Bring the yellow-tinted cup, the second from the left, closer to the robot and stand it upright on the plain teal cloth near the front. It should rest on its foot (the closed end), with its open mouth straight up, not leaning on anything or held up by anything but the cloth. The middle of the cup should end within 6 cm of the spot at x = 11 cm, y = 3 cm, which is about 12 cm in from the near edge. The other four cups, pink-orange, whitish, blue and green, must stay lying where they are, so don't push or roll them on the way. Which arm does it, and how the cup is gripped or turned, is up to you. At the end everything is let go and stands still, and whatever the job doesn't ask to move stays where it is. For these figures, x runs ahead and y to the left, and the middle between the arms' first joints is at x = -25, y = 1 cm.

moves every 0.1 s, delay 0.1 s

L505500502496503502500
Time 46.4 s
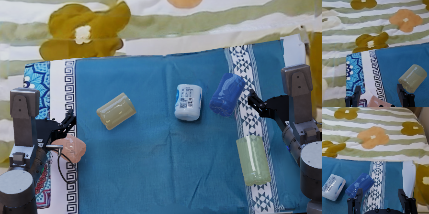C570 R560735349485558580598498520070e583729225 L444740338507560580600499492071e423725212

L510501503492507505500
L517499508490510507500
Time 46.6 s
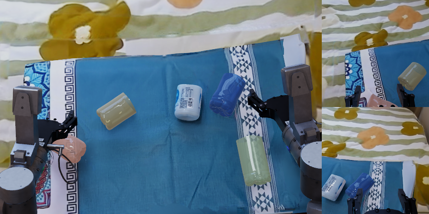C570 R560735349485558580598498520070e583729225 L446740338508564577599500489071e422725214

L521500511489511508500e457472555
L521499513489512510500
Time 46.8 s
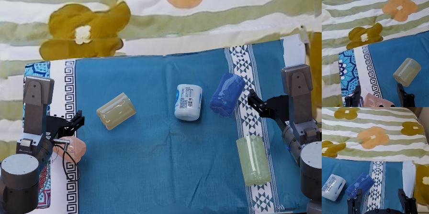C570 R560735349485558580598498520070e583729225 L451741339512570570598501482071e417722223

L521501514488512511500
L521501515489512511500
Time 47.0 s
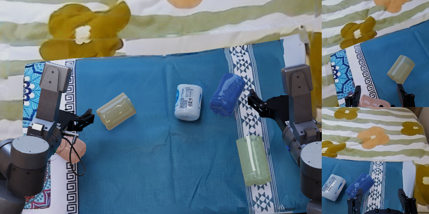C570 R560735349485558580598498520070e583729225 L456742341514577562596504473071e408714235

L521501515489512510500
L521502515489512510500e495446560
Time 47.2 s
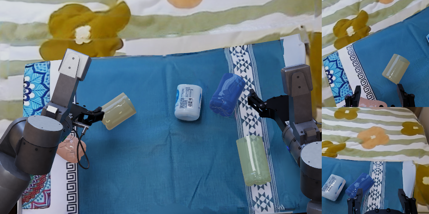C570 R560735349485558580598498520070e583729225 L461743343515583553593507464071e404706247

L519503516489511511500
L519504516489511511500
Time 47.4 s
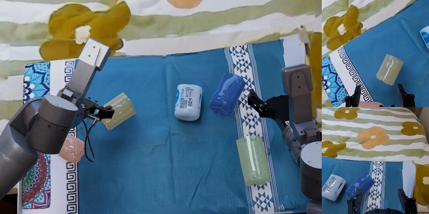C570 R560735349485558580598498520070e583729225 L466744345514589544589508455071e403695259

L523505515489512510500e522438551
L520507514489512510500
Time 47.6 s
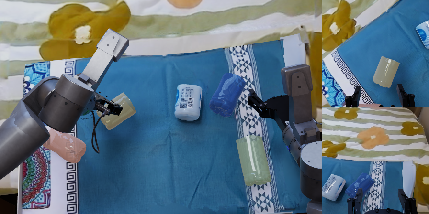C570 R560735349485558580598498520070e583729225 L473746348512594532583508445071e408682272

L516508515490511510500
L508505511494506507500
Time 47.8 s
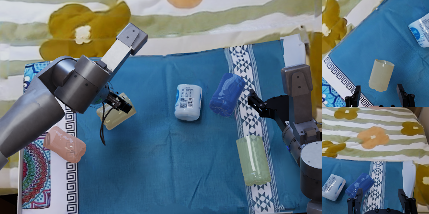C570 R560735349485558580598498520070e583729225 L476748349511596525579507439071e412674278

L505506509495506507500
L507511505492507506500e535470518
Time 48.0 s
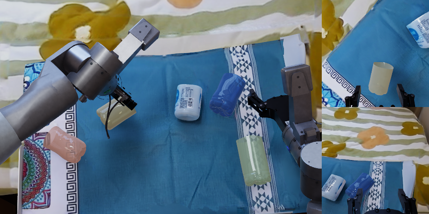C570 R560735349485558580598498520070e583729225 L478749351508598520576507435071e418667283

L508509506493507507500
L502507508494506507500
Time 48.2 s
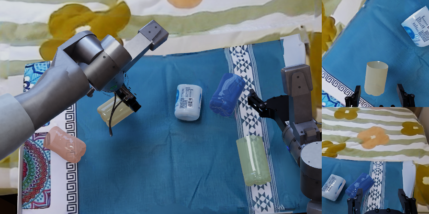C570 R560735349485558580598498520070e583729225 L480752352504599512571506430071e426661288

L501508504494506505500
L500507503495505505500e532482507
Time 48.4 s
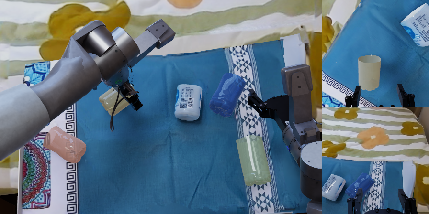C570 R560735349485558580598498520070e583729225 L481754352502600507567504426071e433659290

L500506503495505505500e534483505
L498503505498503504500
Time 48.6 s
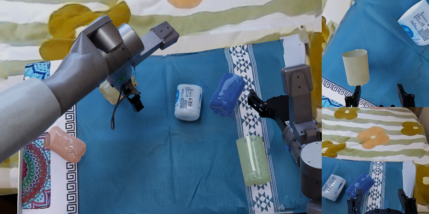C570 R560735349485558580598498520070e583729225 L482755352500600502564502424071e438656291

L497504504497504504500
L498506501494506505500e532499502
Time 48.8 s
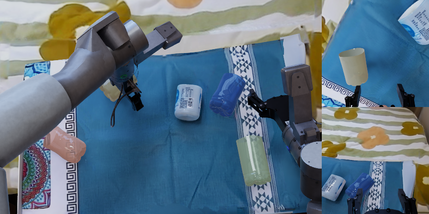C570 R560735349485558580598498520070e583729225 L481755352498600501563502423071e442655292

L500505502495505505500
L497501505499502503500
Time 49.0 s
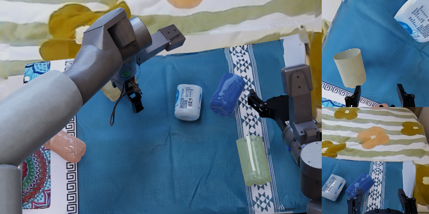C570 R560735349485558580598498520070e583729225 L482757352496600496560499420071e447655292

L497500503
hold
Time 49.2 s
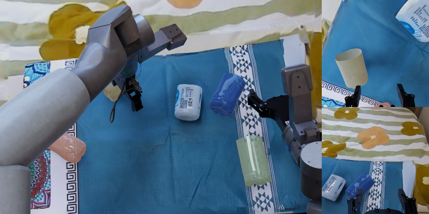C570 R560735349485558580598498520070e583729225 L481757353494600495559500419071e450655292

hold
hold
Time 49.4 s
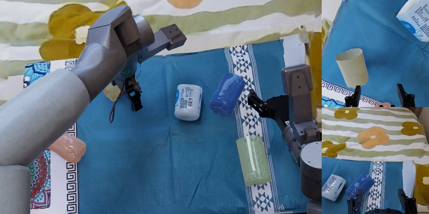C570 R560735349485558580598498520070e583729225 L481757353494600496559500419071e450655292

hold
L501499510505497501500
L502499520510495503500
L504502525511495503500
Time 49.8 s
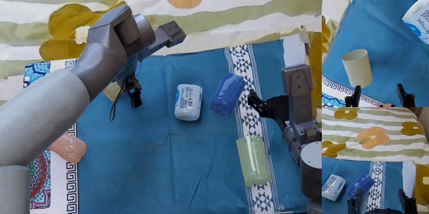C570 R560735349485558580598498520070e583729225 L481756357491600503562508422071e450656292

L505505530511495503500
L504514527512494503500
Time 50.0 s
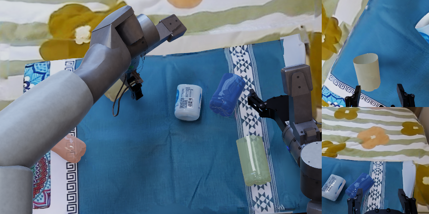C570 R560735349485558580598498520070e583729225 L480757362489599509564514424071e451658292

L502520521511494503500
L503517508505497501500
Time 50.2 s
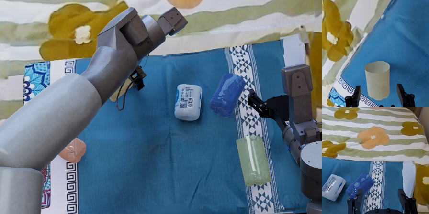C570 R560735349485558580598498520070e583729225 L480759368485597518566523429071e454663292

L503516503
L500516503
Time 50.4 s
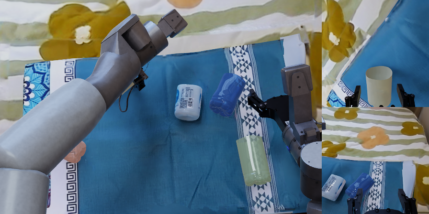C570 R560735349485558580598498520070e583729225 L481762370484597520567525430071e455666292

L497517502
L498514502
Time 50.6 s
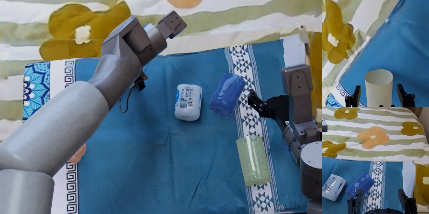C570 R560735349485558580598498520070e583729225 L480765370485597520567525430071e457668292

L499511502
L500509502
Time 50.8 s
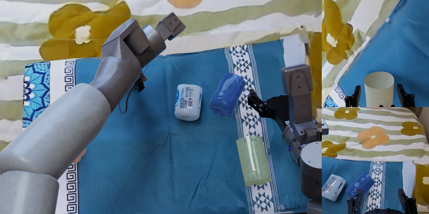C570 R560735349485558580598498520070e583729225 L480768371485597520567525431071e458670291

L499508502
L499508501
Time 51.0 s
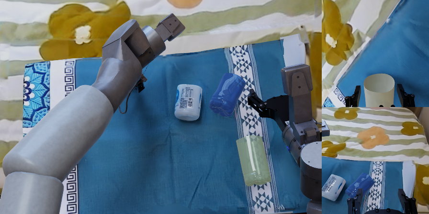C570 R560735349485558580598498520070e583729225 L480769371485597520567525431071e460672291

L499508501
L500507501
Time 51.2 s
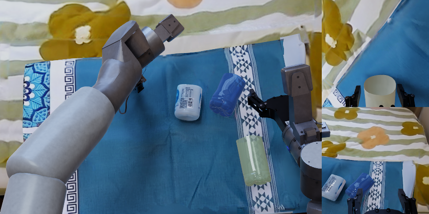C570 R560735349485558580598498520070e583729225 L479771372485597520567525431071e461673290

L500504500500500500494
L502502499500500500494
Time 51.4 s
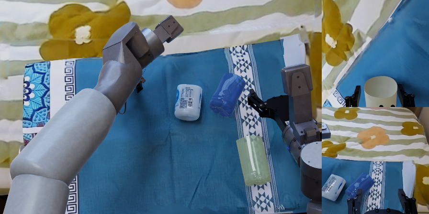C570 R560735349485558580598498520070e583729225 L479772372484597520567526430070e461674290

L502501500500500500487
L502501499500500500487
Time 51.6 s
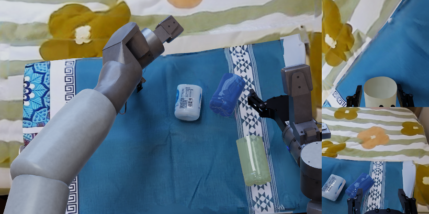C570 R560735349485558580598498520070e583729225 L479772372484597521567526431064e461675290

L502501499500500500487
L501501499500500500487
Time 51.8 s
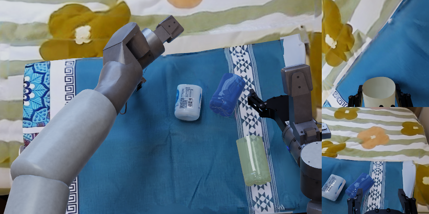C570 R560735349485558580598498520070e583729225 L479772372484597521567526431059e461675290

L501501499500500500494
L501501498499500500494
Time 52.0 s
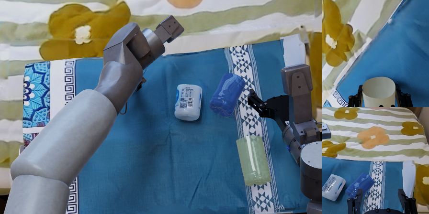C570 R560735349485558580598498520070e583729225 L479772372484596521567526431059e461675290

L500501499499500500494
L500501500500499500504
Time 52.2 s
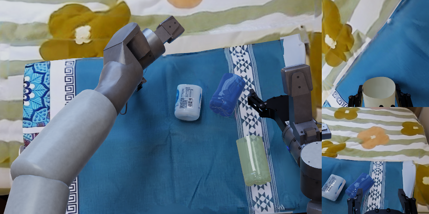C570 R560735349485558580598498520070e583729225 L479772372484597521567526430059e461675290

L502501499
L502501499
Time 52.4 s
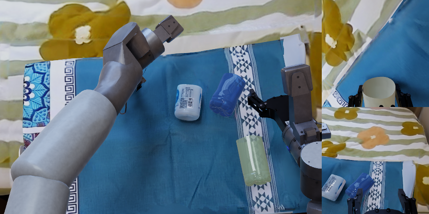C570 R560735349485558580598498520070e583729225 L479772372484597521568526431059e461676290

L502501499
L501501499
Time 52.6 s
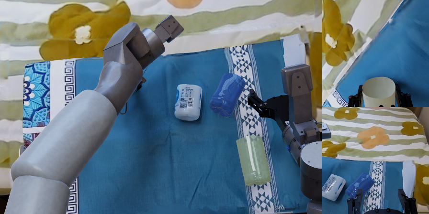C570 R560735349485558580598498520070e583729225 L479772372484597521568526431059e461676290

L501501498
L501501498
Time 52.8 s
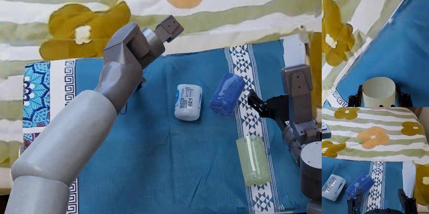C570 R560735349485558580598498520070e583729225 L479772372484596521568526431059e461676290

L501501498
hold
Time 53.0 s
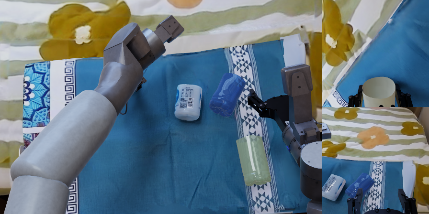C570 R560735349485558580598498520070e583729225 L479772372484596521567526431059e461676290

hold
L501491499500501497500
L501481499502503494500
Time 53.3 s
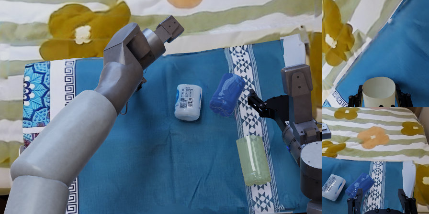C570 R560735349485558580598498520070e583729225 L480772372485597521568525431059e459675290

L501467498505505489500
L505460493506506485500
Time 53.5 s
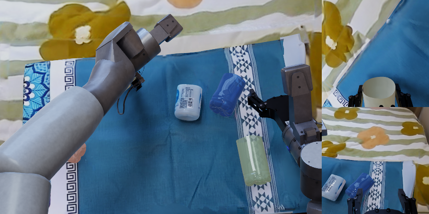C570 R560735349485558580598498520070e583729225 L480766371492597524567523429059e447669291

L504472495504504490500
L502489498501502496500
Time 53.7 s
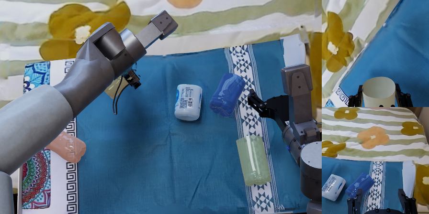C570 R560735349485558580598498520070e583729225 L480761370500596527567520429059e439666291

L502499500
L499499502
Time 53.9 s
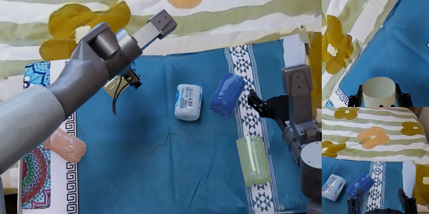C570 R560735349485558580598498520070e583729225 L481760369502596527566519428059e436665290

L498499502
L498499502
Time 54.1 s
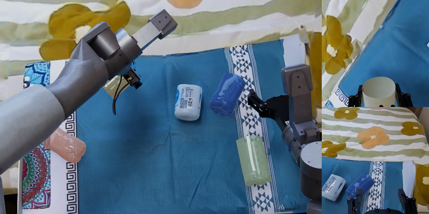C570 R560735349485558580598498520070e583729225 L481759369502596527566519428059e436665290

L498499502
L499499502
L499500502
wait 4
L503497494503502495500
L506493487505505489500
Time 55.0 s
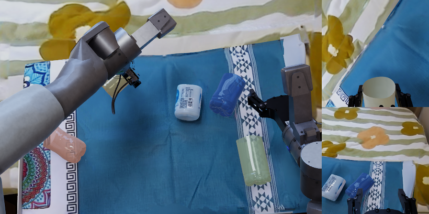C570 R560735349485558580598498520070e583729225 L482759369505595530566519427059e433665289

L507490477505506485500
L508488472505506484500
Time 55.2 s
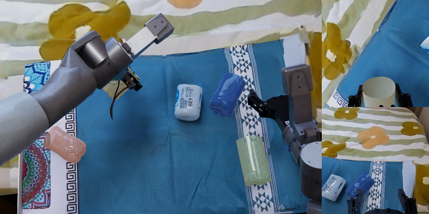C570 R560735349485558580598498520070e583729225 L483758367513594532565517426059e427664287

L511489469505507483500
L510490469506507483500
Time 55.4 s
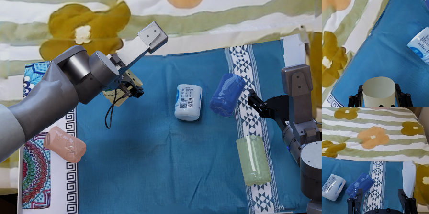C570 R560735349485558580598498520070e583729225 L486755360528589537562512423059e415665282

L510492468506507483500
L510493467505507484500
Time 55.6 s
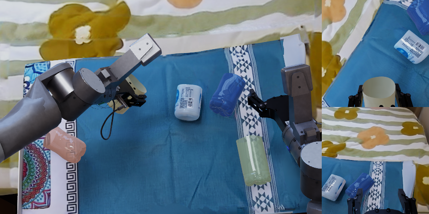C570 R560735349485558580598498520070e583729225 L488752355541582540560509420059e408666277

L510495466505506484500
L509496466505506484500
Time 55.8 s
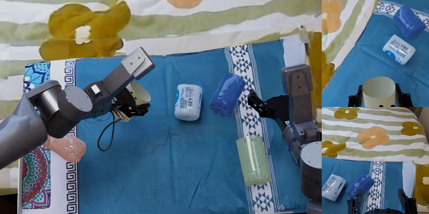C570 R560735349485558580598498520070e583729225 L491750349552575542557507418059e402667271

L509499466505507484500
L509499467505507484500
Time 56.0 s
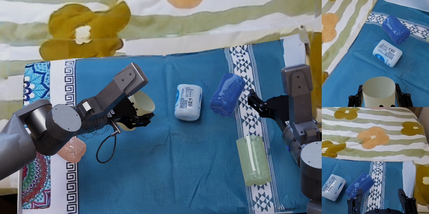C570 R560735349485558580598498520070e583729225 L493749344560568542554505416059e398669267

L508502466504506484500e484519475
L508503466505506484500e487521477
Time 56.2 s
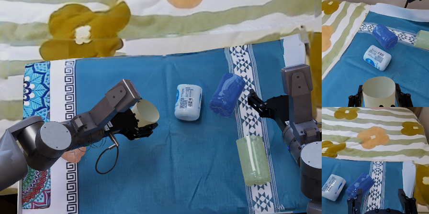C570 R560735349485558580598498520070e583729225 L496749336571556541548503413059e394673262

L509506467505506484500
L509508467504506484500
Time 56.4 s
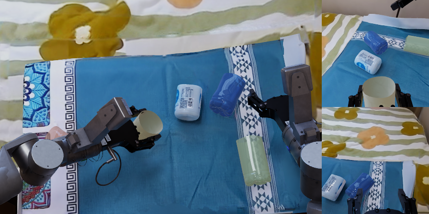C570 R560735349485558580598498520070e583729225 L498748332578548541545502411059e393676259

L506514470504506485500
L504516475504505487500
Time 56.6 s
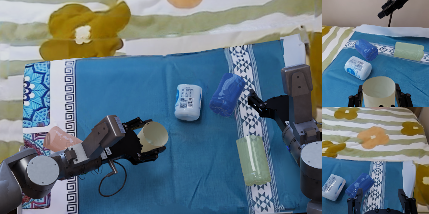C570 R560735349485558580598498520070e583729225 L501749326585536539541501409059e393679256

L504514483502503491500
L504514487502503492500
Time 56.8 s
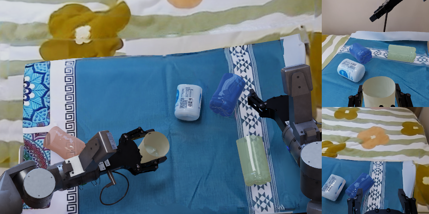C570 R560735349485558580598498520070e583729225 L502752321589528537538501408059e394683256

L503513490503503492500
L502514491502503494500
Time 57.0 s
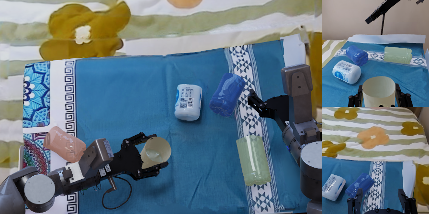C570 R560735349485558580598498520070e583729225 L503753319591521536536501407059e395686256

L502511493501502495500
L501507497501501497500
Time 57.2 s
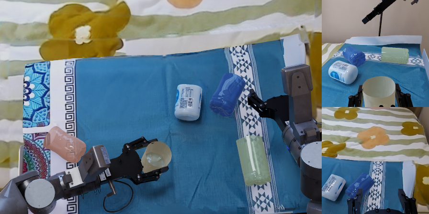C570 R560735349485558580598498520070e583729225 L503756317593517534534501406059e397689256

L501507498
L501506499
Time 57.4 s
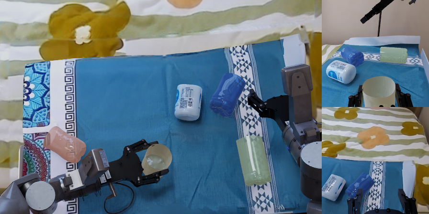C570 R560735349485558580598498520070e583729225 L503757317593515534534501406059e398691256

L501507498
L501507498
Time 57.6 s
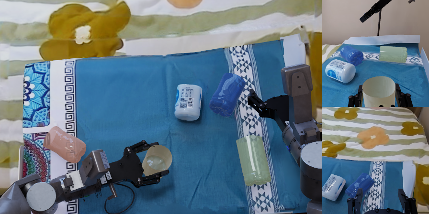C570 R560735349485558580598498520070e583729225 L504758316593515534534501406059e399692256

L501507498
L501504499
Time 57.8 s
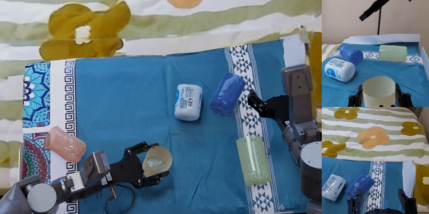C570 R560735349485558580598498520070e583729225 L504759316593515534534501406059e399692257

Le500504496
Le499504496
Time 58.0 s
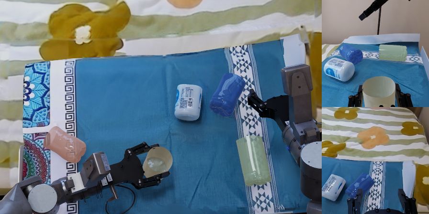C570 R560735349485558580598498520070e583729225 L504760316593515533534501406059e399693256

L499501500
L498501501
